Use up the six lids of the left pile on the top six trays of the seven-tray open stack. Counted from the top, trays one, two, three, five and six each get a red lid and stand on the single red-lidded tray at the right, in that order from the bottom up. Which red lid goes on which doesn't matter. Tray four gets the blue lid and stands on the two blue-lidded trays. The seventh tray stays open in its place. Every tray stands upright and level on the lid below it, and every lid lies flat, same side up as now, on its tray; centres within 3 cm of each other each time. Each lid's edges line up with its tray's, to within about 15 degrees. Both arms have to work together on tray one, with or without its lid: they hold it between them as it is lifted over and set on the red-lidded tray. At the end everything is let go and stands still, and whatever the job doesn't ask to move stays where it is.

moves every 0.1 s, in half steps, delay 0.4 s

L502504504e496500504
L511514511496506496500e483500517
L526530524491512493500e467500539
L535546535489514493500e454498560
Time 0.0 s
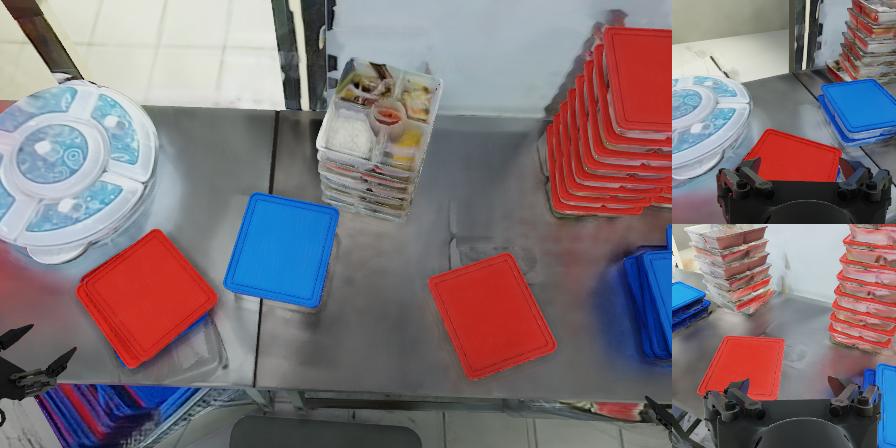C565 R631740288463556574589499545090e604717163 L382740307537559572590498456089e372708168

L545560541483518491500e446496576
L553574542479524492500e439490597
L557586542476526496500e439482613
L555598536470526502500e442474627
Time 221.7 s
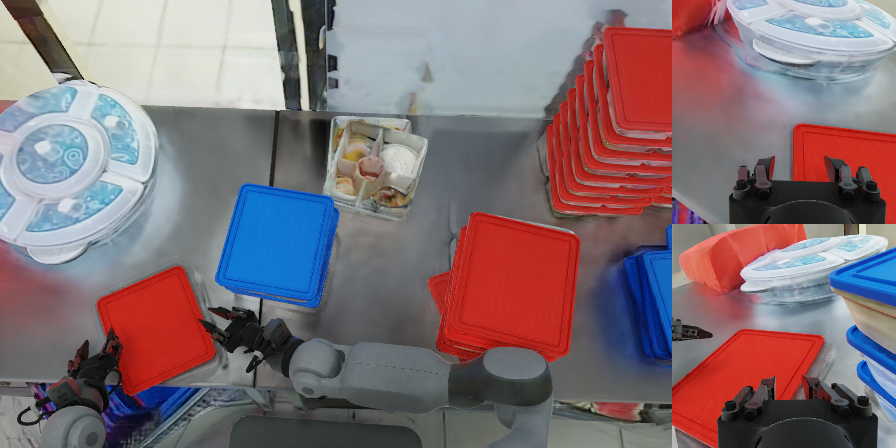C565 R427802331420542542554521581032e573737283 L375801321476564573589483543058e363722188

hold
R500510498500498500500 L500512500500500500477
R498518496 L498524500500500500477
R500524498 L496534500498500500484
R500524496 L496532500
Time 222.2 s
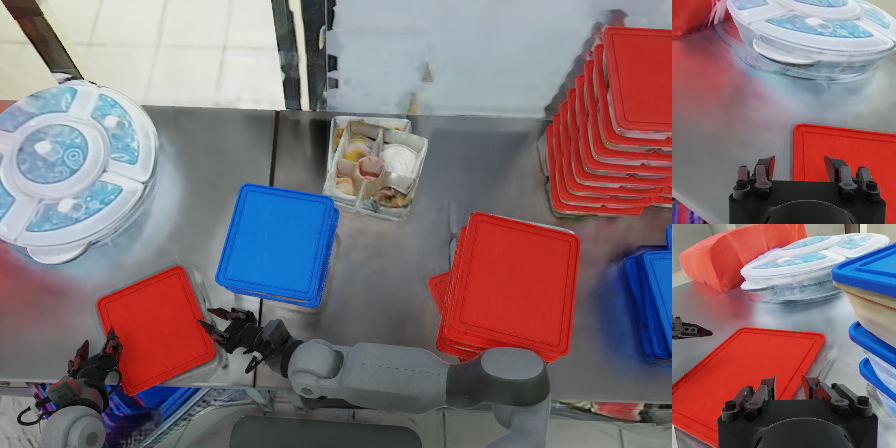C565 R427803331420542542554521581032e572738283 L375801321476564573589483543058e363722188

R500520498 L498526500
R500516498 L498522500
R498516498 L500520500
R496518496 L502520502
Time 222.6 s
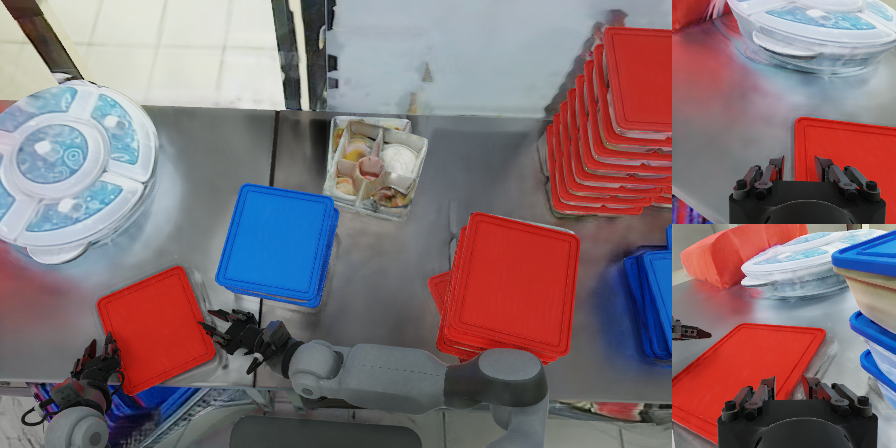C565 R427806331420542542553521582032e571739283 L375805321477564573589483543036e364723189

R489516493 L508516505
R483512489 L513512507
R479506492 L515506507
R479502492 L517504507
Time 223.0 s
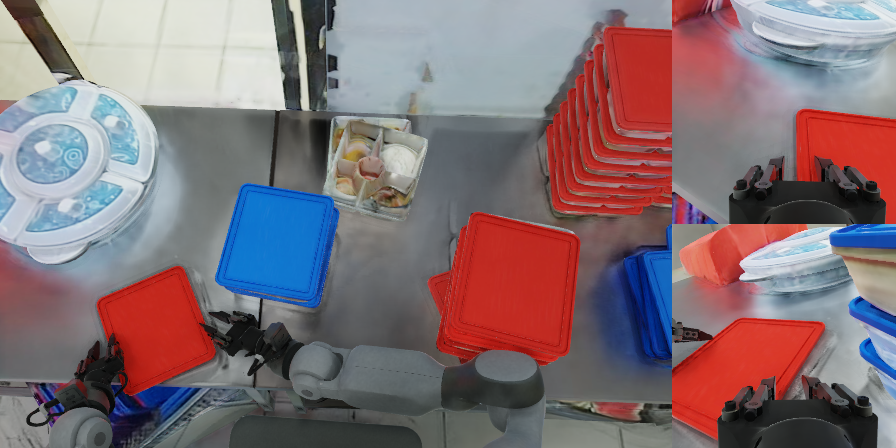C565 R426809331420542542553521582032e570740282 L375809321477564573589483543036e364725190

R481500493 L518502505
R483500493 L518502503
R485492493 L516494501
R489484491 L516488499
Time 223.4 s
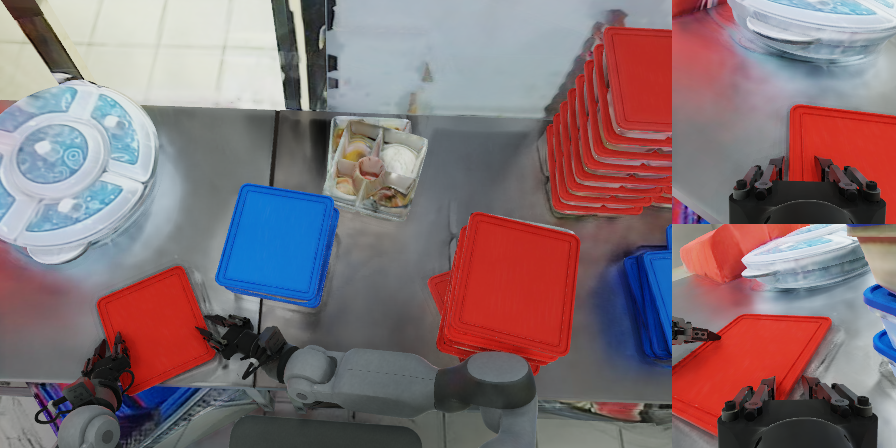C565 R423811329420542542553521582032e568741282 L378811323476564573589483543036e364727192

R495444492 L522446504
R500404496 L525408512
R509382509502500502500e537468509 L534386527504506498500
R517384511502502502500e539468507 L542392529504510498500
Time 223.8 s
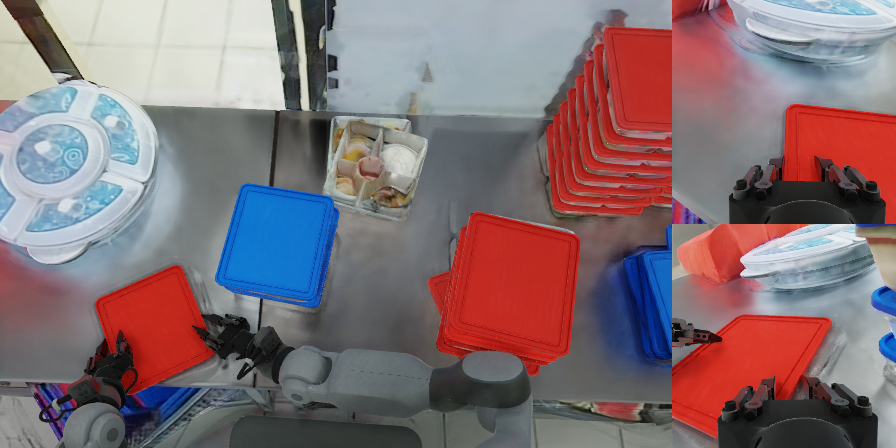C565 R422811330420543543555520581032e567741283 L378811323475564573588485544036e364728192

R519386511500504504500 L545394533504510498500
R519386511500502504500 L547396530504508498500
R519384513502502504500 L547392532504510498500
R521384512502504504500 L549392532504510498500
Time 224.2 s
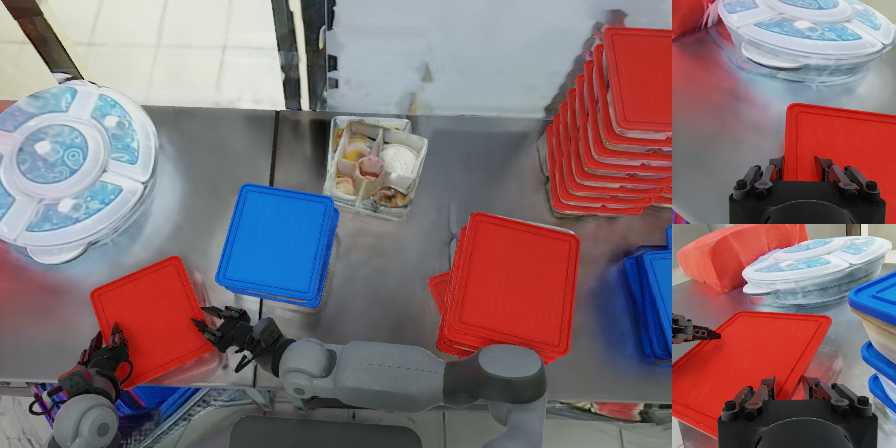C565 R425796331422545543556520581032e572736284 L381795325476565572589485544036e362724192

R527390514500506500500 L553394540504510500500
R535394517498506496500 L564400545504512500500
R546404527496508496500 L574412554504516500500
R553414532496512496500 L583428558502518498500
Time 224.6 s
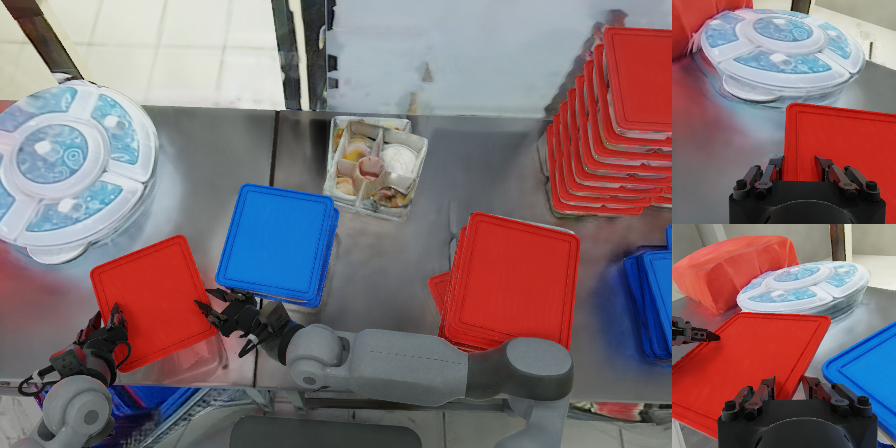C565 R431776335423544547559520578032e579729286 L387776330479565573590484540036e359722198

R555422532494512494500 L585436558500518498500
R550420526494510494500e523434510 L579438556500516500500e475236642
R548418528494510496500e523426510 L578436554500516500500
R548418528496510494500 L578438554500518502500e542300607
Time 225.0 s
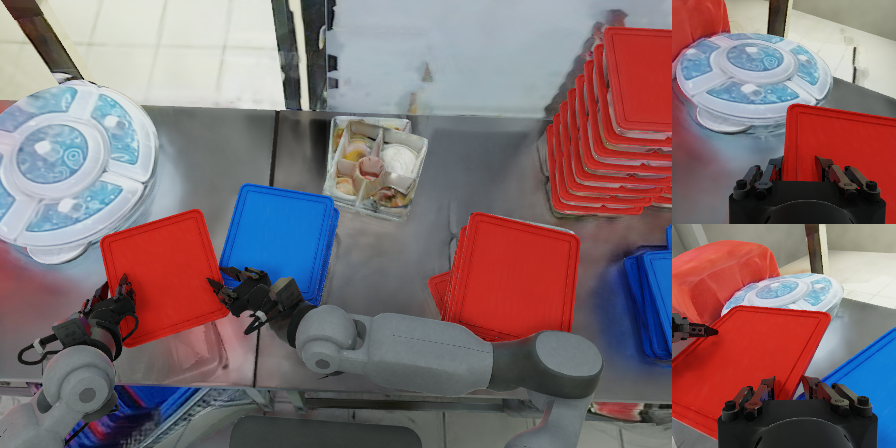C565 R442760341430550551566519572032e584720287 L397758340483564575592484534037e353712215

R532440520498506496500 L561458541502514502500
R511462509498502500500 L542478527502510500500
R506482502496502500500e506458504 L537490517500508498500
R506480504e508452503 L538486519500508498500
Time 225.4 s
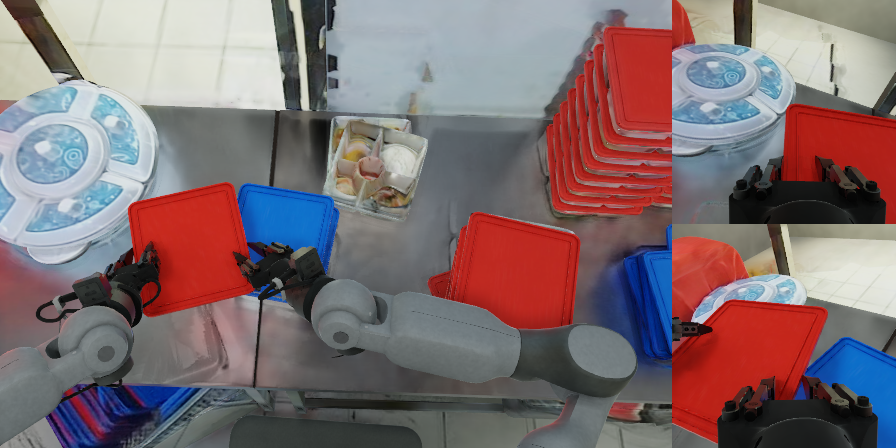C565 R455747349439557555575519563033e590709287 L411746351490565576595483527038e350673239

R506482504500500500500 L537486517502508498500
R506490502498502500500 L537492517502508498500
R506496502496502500500 L537500517500508498500
R506498502496502500500e504472500 L538500519502508498500
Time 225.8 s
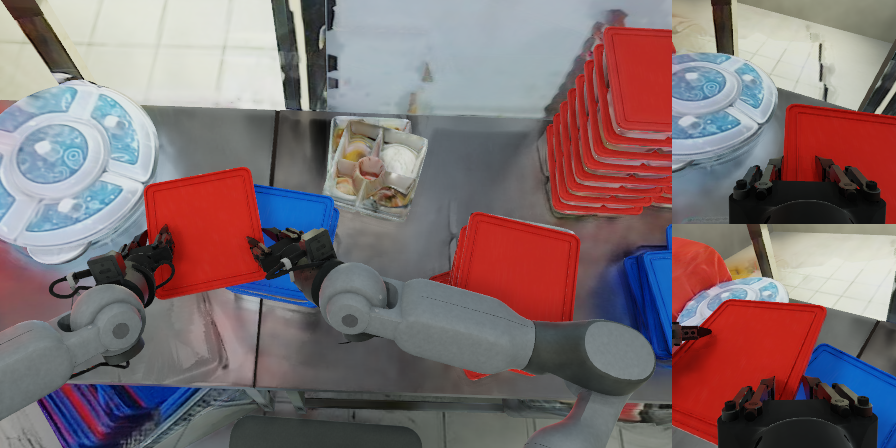C565 R461742353443560557579519559033e592702288 L418742357493565576596484522038e356661249

R508498503496502500500e504466500 L540500519502508498500
R506498502 L537500515500508498500
R504498502496500500500 L535498517502508500500
R506500502496502500500 L537500517502508500500
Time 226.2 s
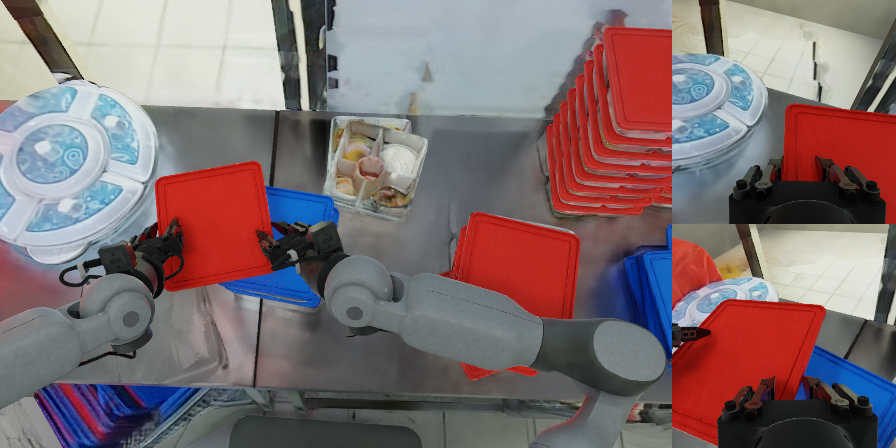C565 R465741356446562558581518556033e593698287 L422742360495565576597484520038e359657254

R506500506496502500500 L540500519502508498500
R508502505496502500500e502472500 L540500519500508498500
R506500504498502500500e500468500 L537500517500508498500
R506498504498500498500 L538498519502508498500e514500523
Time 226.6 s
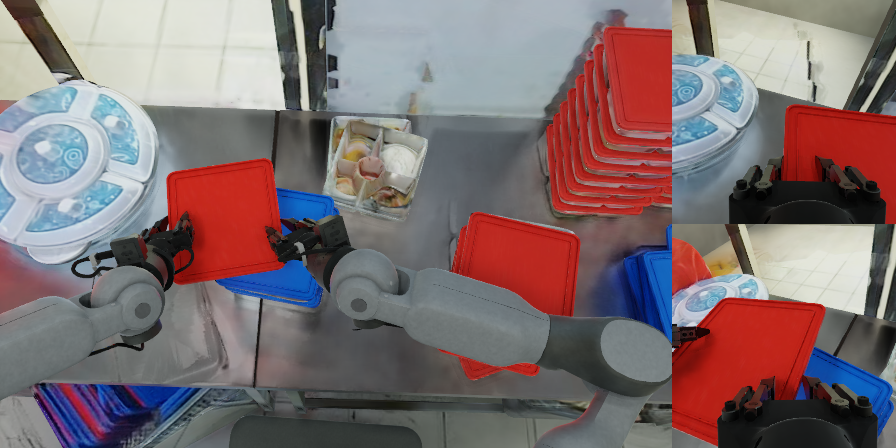C565 R469742358449564558583518553033e594693287 L426743364497564576597484517038e362655260

R506500504496502500500 L538502519502508498500
R506500506496502500500 L540500519502508498500
R506500506496502500500 L540500519502508498500
R506500504496502500500e500476500 L539498517502508498500
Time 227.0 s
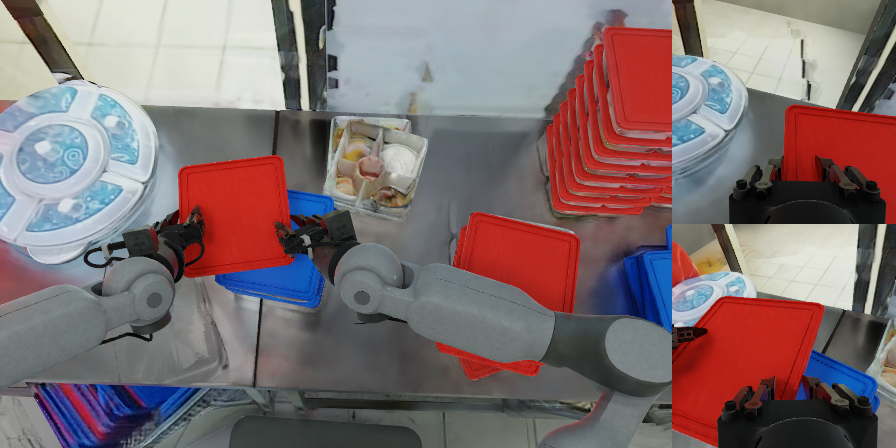C565 R474744361452566558585518550033e595690286 L430744367499565576598484515038e366653265

R506500504496502500500e500474500 L539500517500508498500
R506498506498502500500 L540498519502508498500
R507500508498502500500 L540500519502508498500
R508502505496502500500 L541502517500510498500
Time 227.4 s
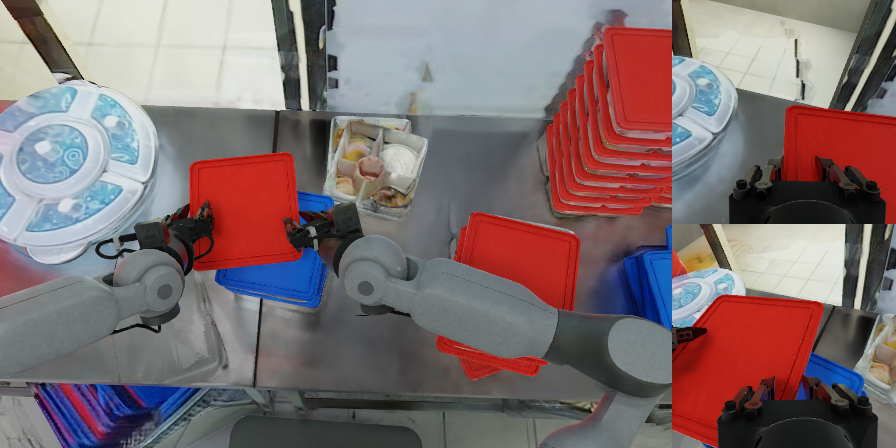C565 R478745363455568558587518546033e595689286 L434745371501564576598484512038e368653269

R506500506496502500500 L539500517500508498500
R506500506496502500500e498476500 L539498517502508498500
R507500508496502500500e498474500 L541500517502508498500
R507498510498502500500 L542500519502508498500
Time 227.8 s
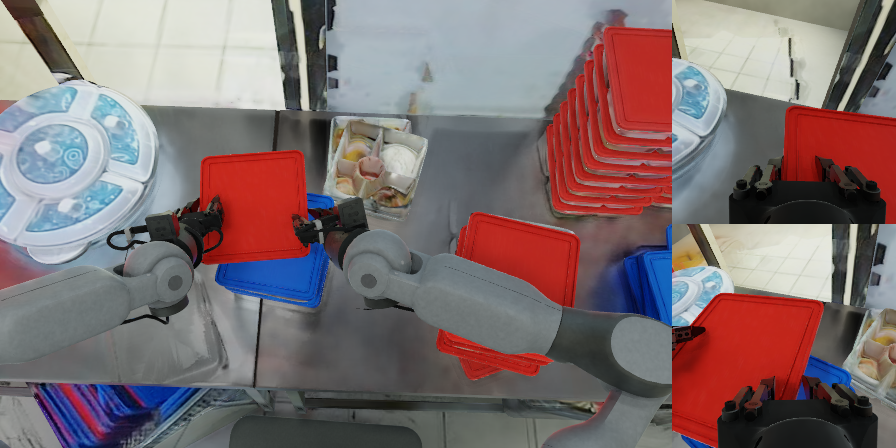C565 R482747366458570558589517543033e596686286 L439747375503565576598484509038e372653274

R507498508498502500500 L540500519502508498500
R504500504496502500500 L539500515500508498500
R506500506496504502500 L539500515500508500500
R507500510496504502500e496478500 L541500517502508498500
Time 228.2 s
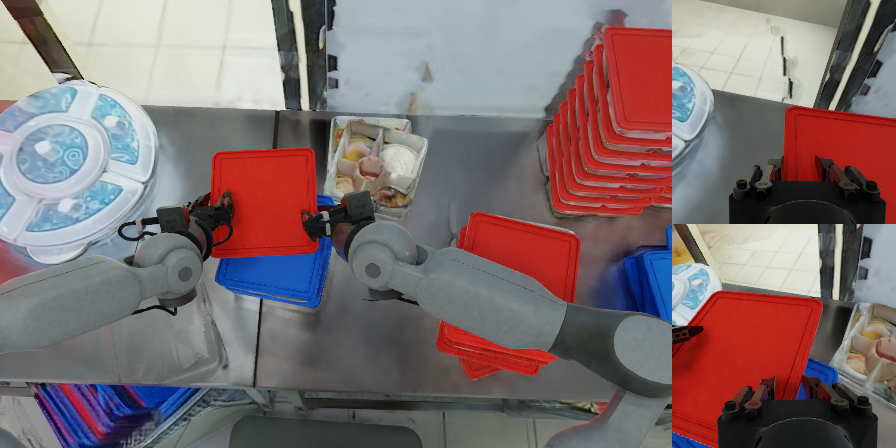C565 R486748368461572558590517539033e596683285 L443748378506565576598484506038e375653278

R509502509496504500500e496474500 L541500517502508498500
R507498510 L539500517500508498500
R505498508498502500500 L539500517500506498500
R498498502 L531498510
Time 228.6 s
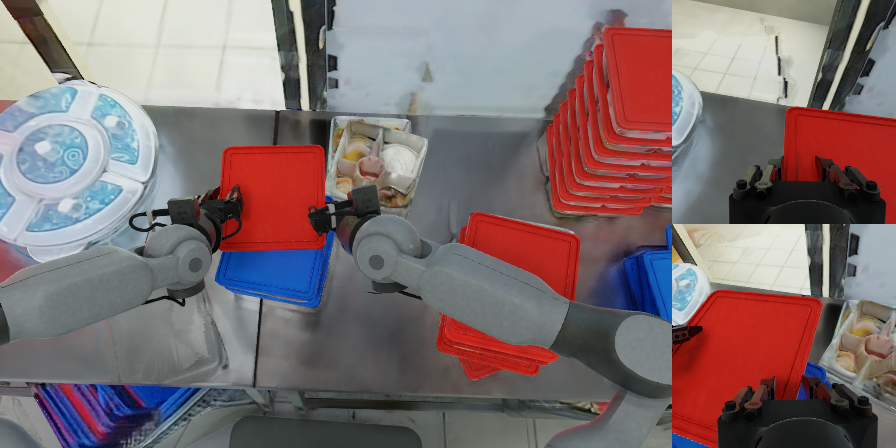C565 R490749370464574557592518535033e596682285 L447749382508565576599484504038e379653282

R496496502 L531498508502506498500
R498498502498500500500e494480502 L531498510500506498500
R500498504496502502500e492478503 L533498511500506498500
R498496506 L533496509502506498500
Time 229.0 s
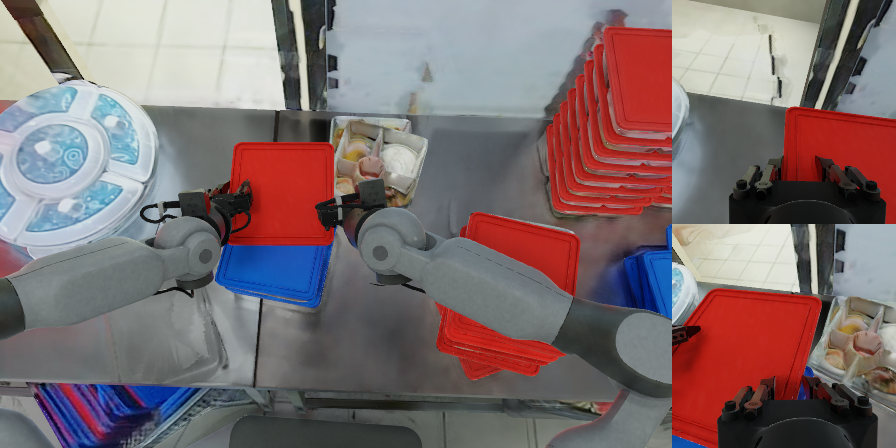C565 R493750373467575557593517532033e596679285 L451750385510565576599484502038e382654285

R496498504498500500500 L531500508502506498500
R496498502 L531500506500506500500
R494496502500500502500 L529498508500506500500
R494496500500500502500 L529496506500506498500e503510508
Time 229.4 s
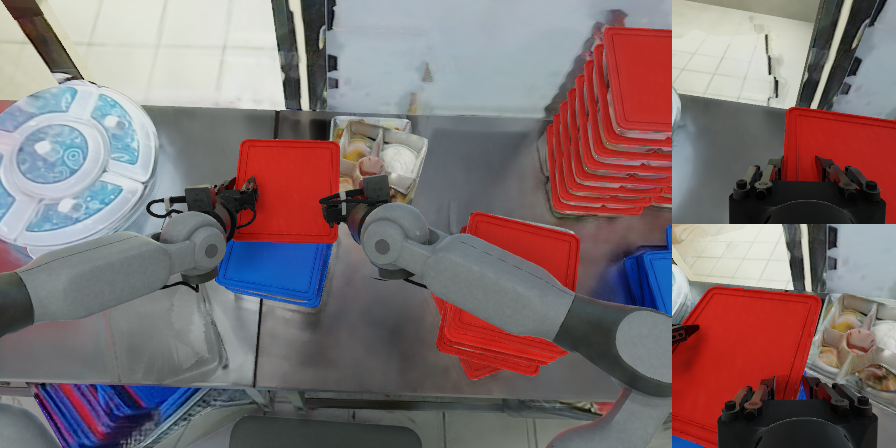C565 R496751374468576556594517529033e596677285 L454751388511565576599483500038e384654287

R494496500e494480500 L526496504502506498500e500512506
R492496501498500502500e492476503 L524496502
R492494501 L524496502
R492494501 L524496504
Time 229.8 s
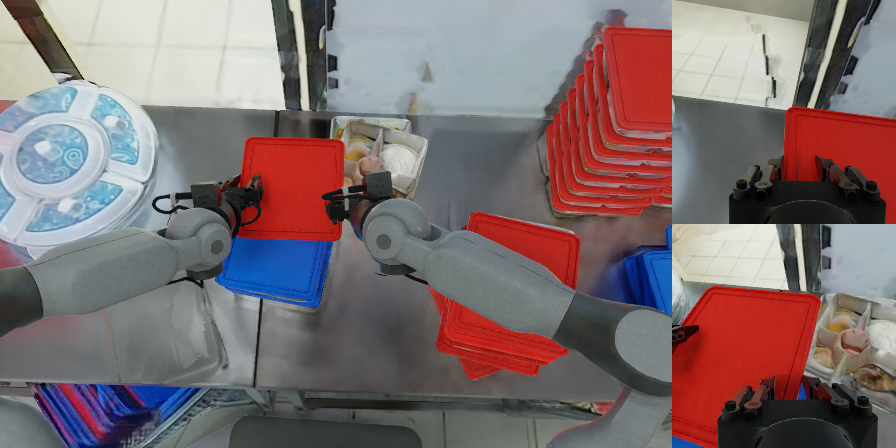C565 R498752376470577556595517528033e595677285 L456752389512565575599484498038e386655289

R492496501498500502500 L526498504
R492496501 L526498504500506498500
R492494501 L526498504500506498500
R492496501500500502500e492482503 L524498502
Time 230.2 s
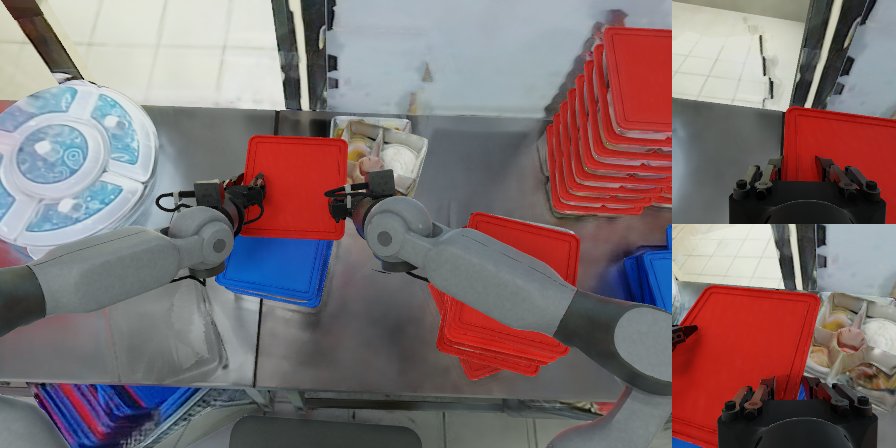C565 R499752376471578556595517526033e595674285 L458752390512564576599484498038e386656290

R492496503e492478503 L526498502
R492494503498500500500 L526498504
R492494501 L526496502
R490494499 L522496500
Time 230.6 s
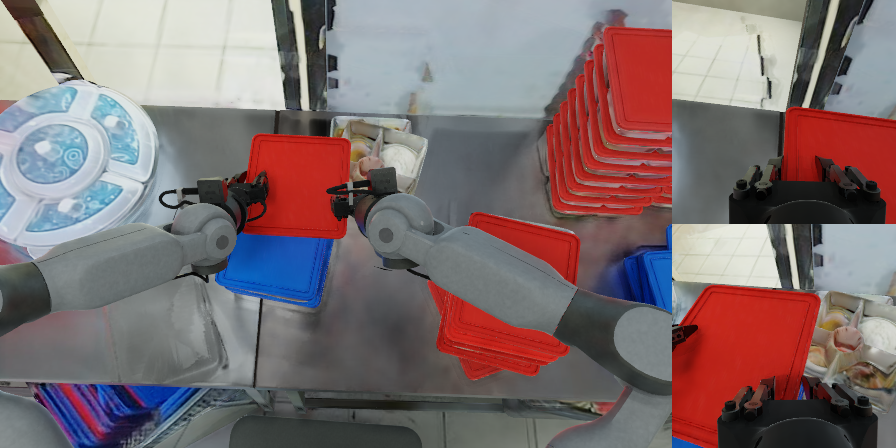C565 R500753377472578555595517525033e595674285 L459753392513564575599484497038e387656291

R488494497 L520496498
R488494497 L520496496
R488494497 L520496496
R488494497 L520496496
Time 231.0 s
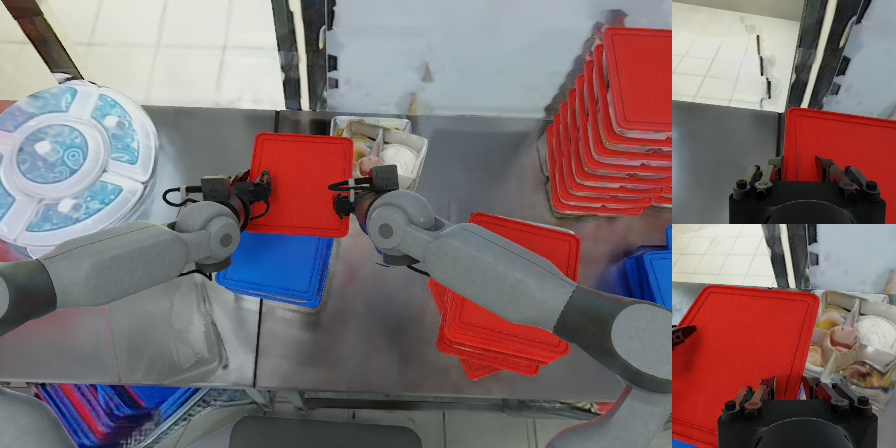C565 R501753378473579555596517523033e594672285 L460753393513564575599484497038e388657292

R488494497 L520496496
R486494497 L520496496
R486494497 L520496496
R494496502 L528498504500506498500
R503500508498502502500 L537500511500508498500
R509502509 L543502515500508498500
R509502509498504502500 L543502515500508498500
R507502510e494488502 L541502515500508498500
R507502510498504502500e492486503 L541502515500508498500
R507500511498504500500 L541502515500508498500
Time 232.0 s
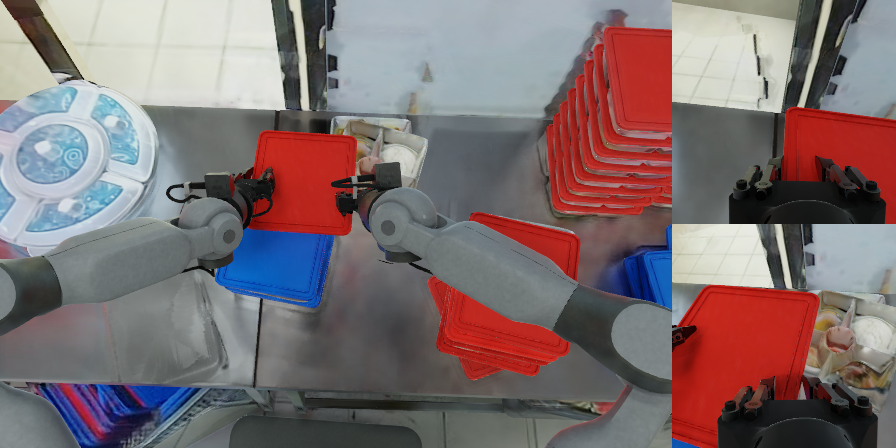C565 R503753379474579555596517522033e594671285 L462753395514564575599484495037e390657293

R507498511498502500500 L541502515500506498500
R507500511498502500500 L541502515500506498500
R505500512498504502500 L541502513502508498500
R505502510498504502500 L539502513502508498500
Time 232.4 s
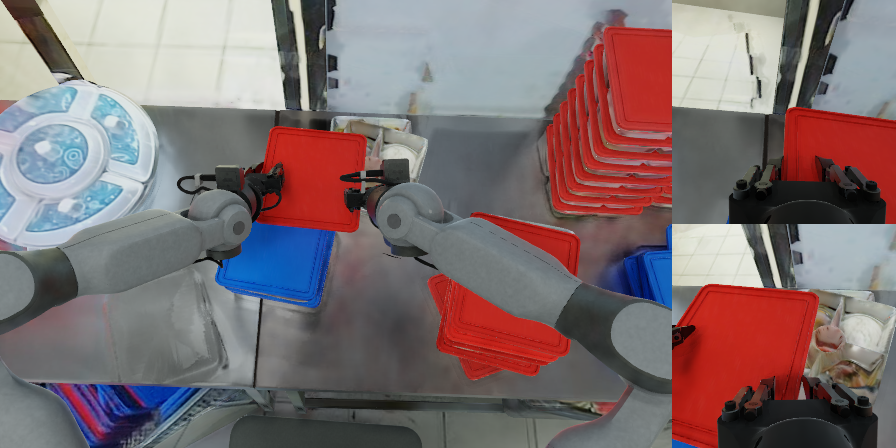C565 R507755382476580555597517518033e594670285 L467755398517565574598484492037e394659296

R507504510496502502500 L541504513500506498500
R507504511496502502500 L543502515500506498500
R507502513498504502500e490490505 L541502517500508498500
R503502510498504502500e490490505 L539502515500508498500
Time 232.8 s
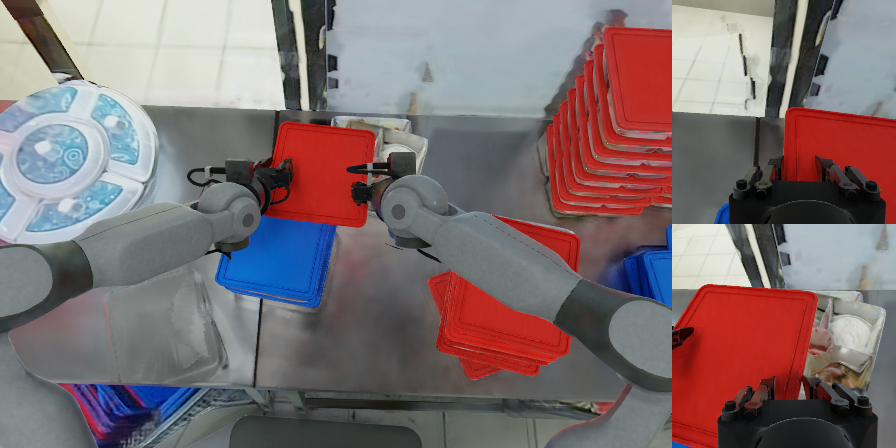C565 R511756385478581554598516514033e593670285 L471756402519564574598484489037e398660299

R505500512 L539500515500506498500
R505500512498502502500 L541502513500506498500
R507502511496504502500 L543504513500506498500e519518513
R507504511496504500500 L543504513500508498500
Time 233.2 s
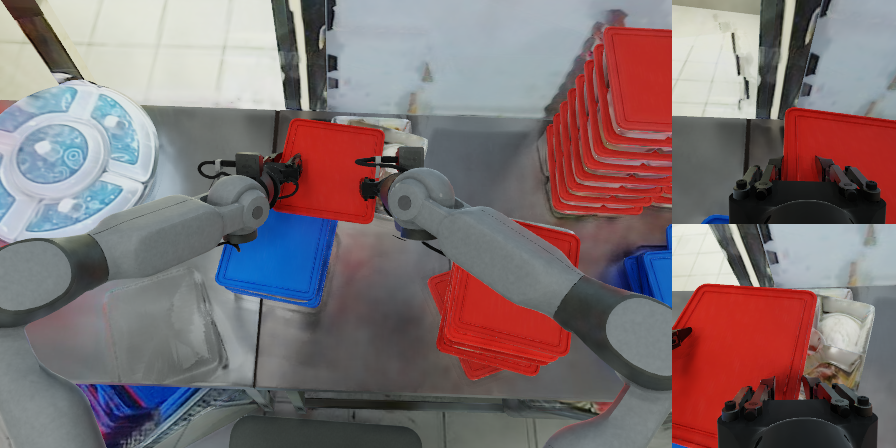C565 R515758387480582553598517510033e593670286 L476758405521565573598484486037e402662302

R505502512498504500500 L541502513500508498500
R505502512 L541502513500506498500
R505504512498504502500 L541502515500506498500
R507504511 L543502513500508498500
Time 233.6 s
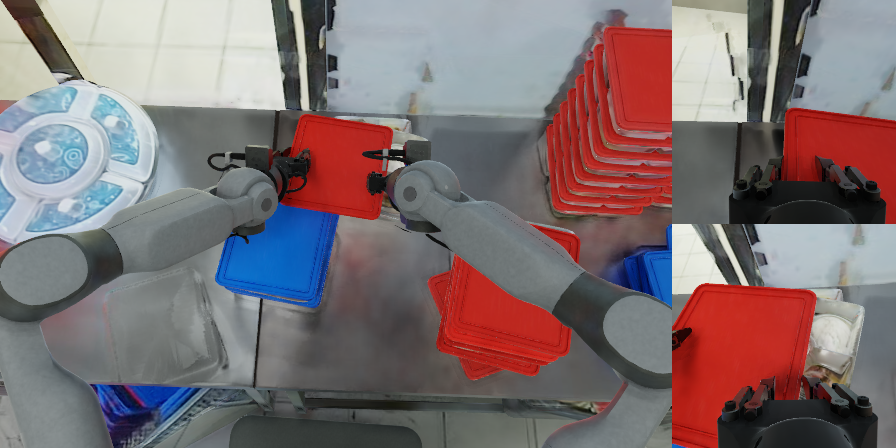C565 R519758390482583552598516507033e592670286 L480759409523565573597484484037e405665304

R505504512498504502500 L541502513500506498500
R505504512496504502500 L541502513500506498500
R505504512 L541504513500508498500
R505502512498504502500 L541502513502508498500
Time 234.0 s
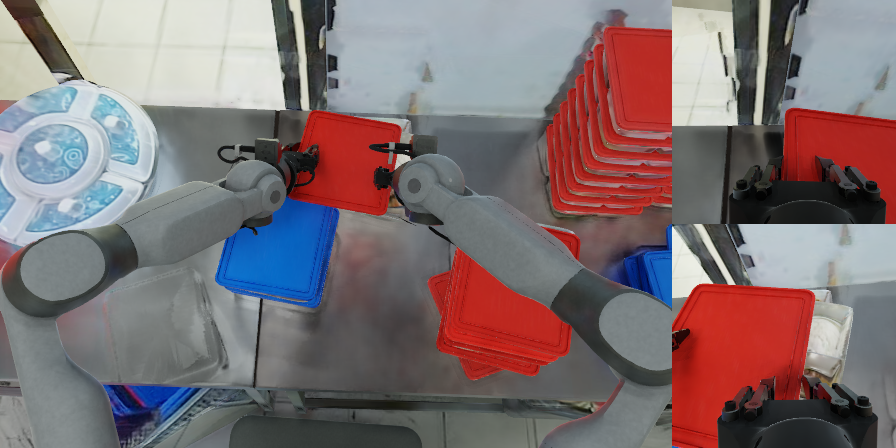C565 R523760393485584552599516503033e591671287 L485760413525565572597484481037e409667306

R505504512 L543502513500506498500
R505504514498504502500 L543504513500506498500
R505504514496504502500 L541502513500506498500e519526509
R503506512 L539508511500506498500e517530509
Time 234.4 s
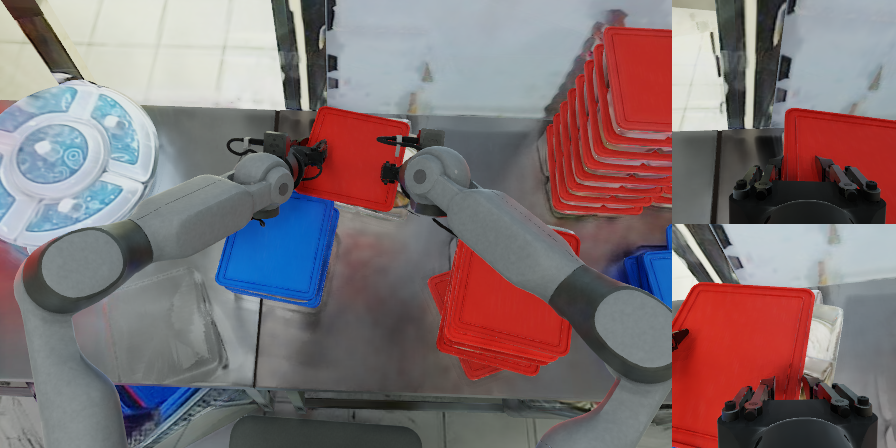C565 R527761395487585551599516499033e590671288 L489761416527565571596484478037e414670308

R505508512500502502500 L541510511500506496500
R505512512500504502500 L541512511500506498500
R505512512 L541510511500506498500
R503510510 L539508509500506498500
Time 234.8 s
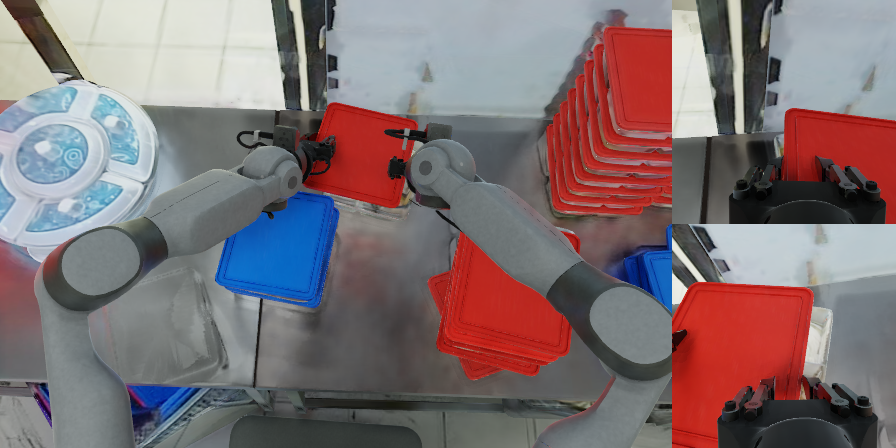C565 R531762398488586549599516496033e589672289 L494762420528565571596484476037e418673309

R496516506500500502500 L532516504e514530505
R494522504 L528522502e510536505
R490526503 L526528498
R490526505500500502500 L526526500500504498500
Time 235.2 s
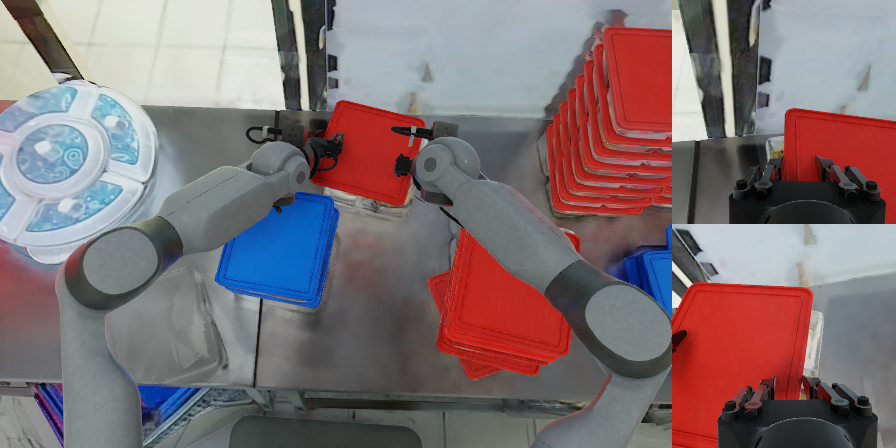C565 R535765400490586550598516493033e589674289 L498765423530564570595484474037e422678311

R492526505 L528524500
R490526503 L524528498
R490526501 L524528496
R490528501500500504500 L524528496498504498500e510536501
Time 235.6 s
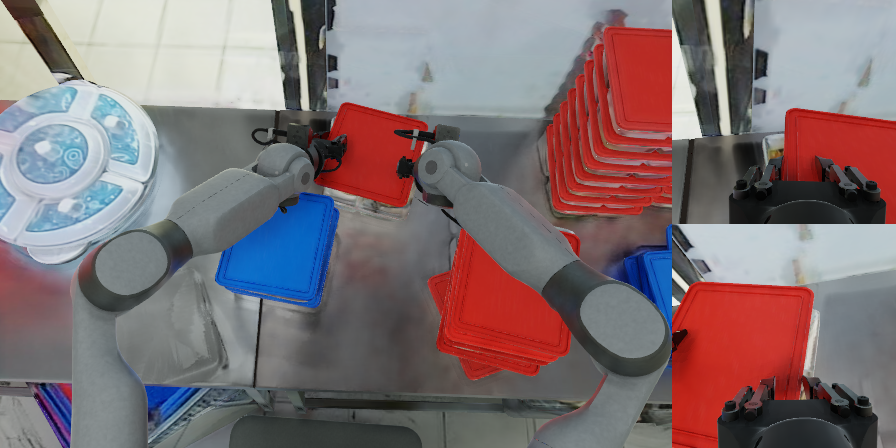C565 R536770402490586550598516492033e588676290 L500770425531564570595484473037e424683312

R490528503 L524530496e508538499
R488522503 L522524496
R488520501 L522522496
R488524501 L522524496
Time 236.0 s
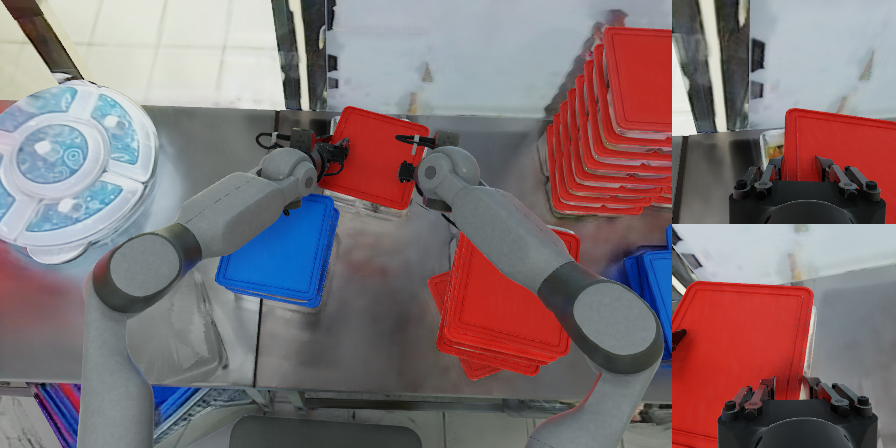C565 R537775402491586550598516491033e588679291 L501775426531564570595484472037e427688312

R488528501 L522528494
R486528501 L519530492500504498500
R486516499 L519518492e504524498
R486514495 L515516489e498524498
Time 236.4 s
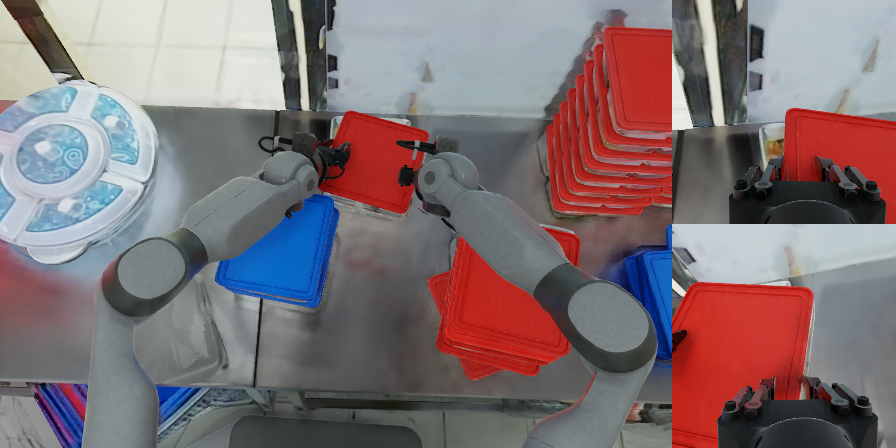C565 R538780403490586550598516491033e587681292 L502780426532565569595484472037e428693312

R485514491 L511516487
R493512487 L506516494
R503506486 L502508500
R509498489500500500540 L496500502500502500540
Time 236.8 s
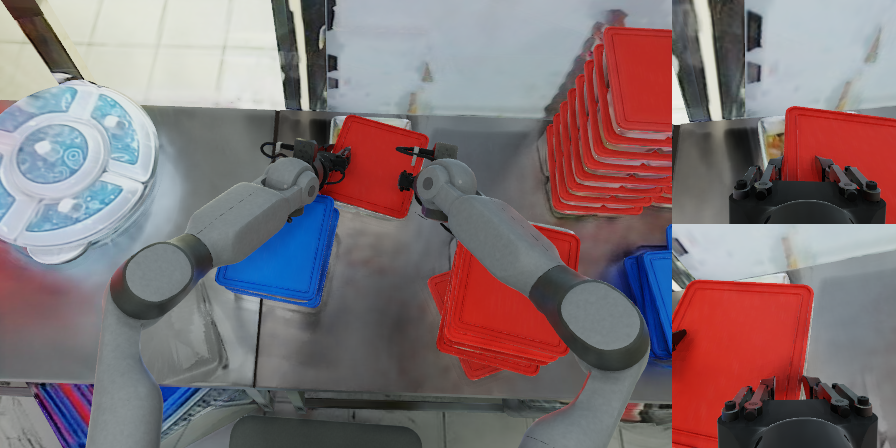C565 R538785403491586550598516491033e587684292 L502785426532564570594484471037e429697312

R513494493500500500540e506486496 L490494505500502502540
R511494509502508504540 L492496497496504496540
R508496525507516508528 L495496492491506493523e480508498
R502502530509518507517 L499500488489506491511e480510496
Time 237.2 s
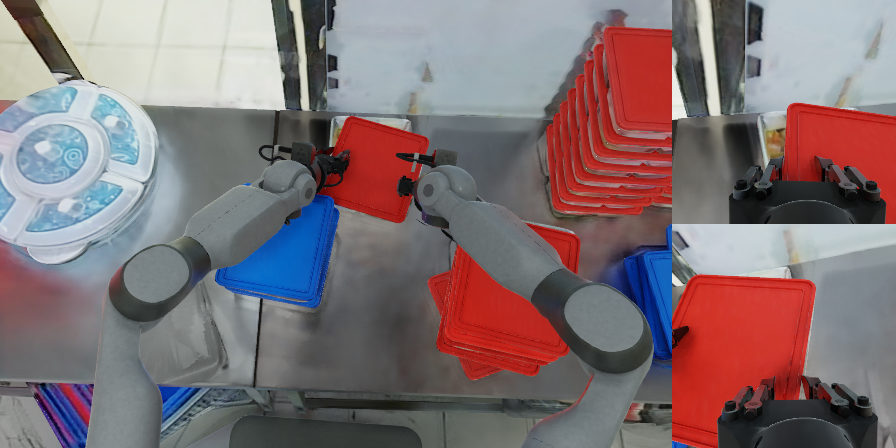C565 R538787400489586550598517491037e588684291 L502787426534564569594482471041e428699311

R497504514504510506508 L504498494493504492500
R495504514504510506500 L499500492494504494500
R498500526507516508500 L499500488491506493500
R498504528507518510500e496536502 L497500488491506491500
